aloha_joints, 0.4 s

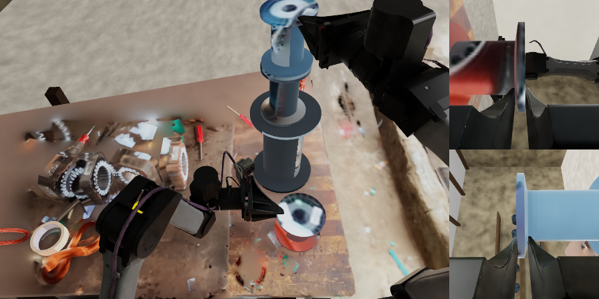R joints 19 78 93 -18 13 90, 405 -168 505, 99 12 -3, -3 -2 -100, 11. L joints -37 129 57 68 61 -85, 253 -90 108, -15 -99 -4, -2 -3 100, 11. Camera -118 25 823, 64 -1 -77, -14 -99 -10
[-0.653, 2.256, 1.000, 1.178, 1.071, -1.492, 0.13, 0.340, 1.354, 1.630, -0.307, 0.221, 1.564, 0.12]

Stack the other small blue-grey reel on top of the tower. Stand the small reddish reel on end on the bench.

[-0.663, 2.304, 1.042, 1.237, 1.129, -1.558, 0.00, 0.337, 1.343, 1.625, -0.284, 0.201, 1.574, 0.00]
